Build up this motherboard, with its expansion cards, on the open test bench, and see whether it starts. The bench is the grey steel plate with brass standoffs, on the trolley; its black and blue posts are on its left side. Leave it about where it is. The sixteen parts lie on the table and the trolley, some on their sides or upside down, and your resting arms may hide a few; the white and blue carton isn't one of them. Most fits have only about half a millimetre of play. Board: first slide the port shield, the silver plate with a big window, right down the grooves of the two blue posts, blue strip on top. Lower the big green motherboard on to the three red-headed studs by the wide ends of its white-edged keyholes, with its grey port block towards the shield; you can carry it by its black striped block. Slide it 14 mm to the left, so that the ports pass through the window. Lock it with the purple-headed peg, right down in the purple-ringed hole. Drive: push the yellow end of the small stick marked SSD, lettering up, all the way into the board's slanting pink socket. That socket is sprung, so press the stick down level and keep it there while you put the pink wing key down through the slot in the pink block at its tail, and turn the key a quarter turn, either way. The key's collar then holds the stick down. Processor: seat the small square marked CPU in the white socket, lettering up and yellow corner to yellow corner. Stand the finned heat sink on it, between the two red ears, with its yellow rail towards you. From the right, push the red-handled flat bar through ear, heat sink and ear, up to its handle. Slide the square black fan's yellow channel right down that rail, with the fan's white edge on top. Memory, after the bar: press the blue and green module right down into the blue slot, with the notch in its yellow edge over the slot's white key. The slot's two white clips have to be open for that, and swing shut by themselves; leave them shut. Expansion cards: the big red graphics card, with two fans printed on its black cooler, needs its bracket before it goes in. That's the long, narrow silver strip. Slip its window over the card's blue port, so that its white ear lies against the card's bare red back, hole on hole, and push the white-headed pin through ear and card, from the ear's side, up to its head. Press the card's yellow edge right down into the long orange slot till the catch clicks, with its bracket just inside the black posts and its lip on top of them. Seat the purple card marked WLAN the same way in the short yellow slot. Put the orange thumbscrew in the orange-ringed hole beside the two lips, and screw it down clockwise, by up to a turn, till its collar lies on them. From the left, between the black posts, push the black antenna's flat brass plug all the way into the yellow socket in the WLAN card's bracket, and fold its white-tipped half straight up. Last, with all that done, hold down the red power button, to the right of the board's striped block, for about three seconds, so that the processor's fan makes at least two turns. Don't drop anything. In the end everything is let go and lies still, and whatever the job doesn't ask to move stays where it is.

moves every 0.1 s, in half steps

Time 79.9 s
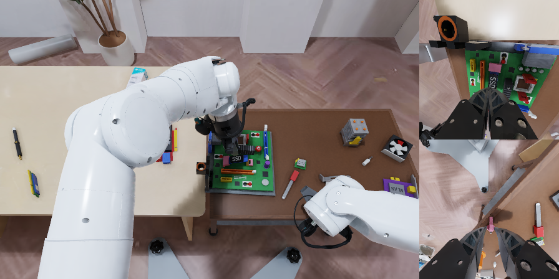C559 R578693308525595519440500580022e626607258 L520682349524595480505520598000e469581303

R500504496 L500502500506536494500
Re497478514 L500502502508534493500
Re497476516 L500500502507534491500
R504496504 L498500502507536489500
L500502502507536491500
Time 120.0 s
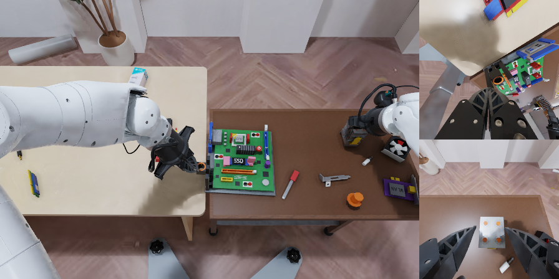C559 R618683372501586551600500498061e622608265 L491672332544590494551480584000e432559288

R500526504
R500524500e493496513
R498522500e495494510
R500512506
R499512508
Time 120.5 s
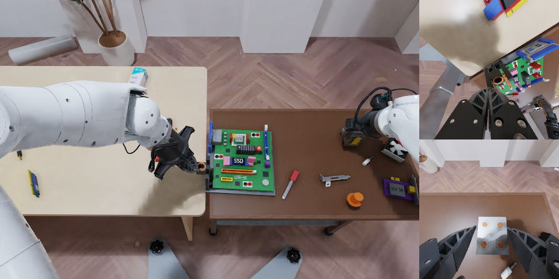C559 R618688373501587550600500498061e620608267 L491672332544590494551480584000e432559288

R499514508
R498510504500502500460
R498508500500502500460
R498506496498500500460
R498508496498500500460
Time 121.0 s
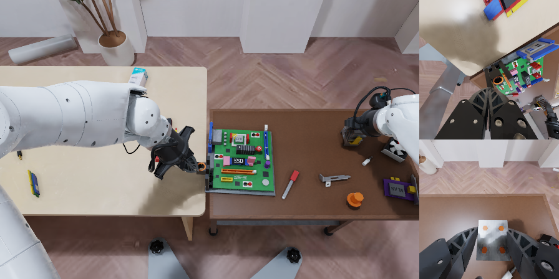C559 R619688375501586550600500497046e620608268 L491672332544590494551480584000e432559288

R498508496498500500460
R498506496498500500460
R498506496
R498506496
R498506498
R498504498
R498504496
R498504496
R498504496
R498504496
R498504496
R498504498
R498504498
R500504498
R498504498
